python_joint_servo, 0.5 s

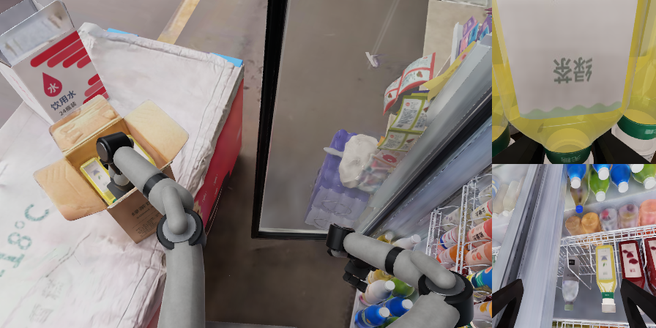R joints -76 48 -100 -101 33 82 -41, 275 -332 90, -35 -43 -83, 81 -58 -4, 85. L joints -85 -13 115 -53 -112 81 -35, 452 355 216, 14 -10 -99, 71 -68 17, 38. Camera 32 31 1178, 48 2 -87, 6 -100 1
right.servo_j([-1.333, 0.844, -1.746, -1.757, 0.574, 1.430, -0.709])
right.gripper.move(0.085)
left.servo_j([-1.485, -0.221, 2.015, -0.923, -1.948, 1.421, -0.619])
left.gripper.move(0.038)

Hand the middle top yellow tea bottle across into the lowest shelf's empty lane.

right.servo_j([-1.082, 0.762, -1.427, -1.433, 0.999, 1.398, -0.529])
right.gripper.move(0.084)
left.servo_j([-1.624, -0.280, 1.995, -1.016, -2.009, 1.437, -0.595])
left.gripper.move(0.000)
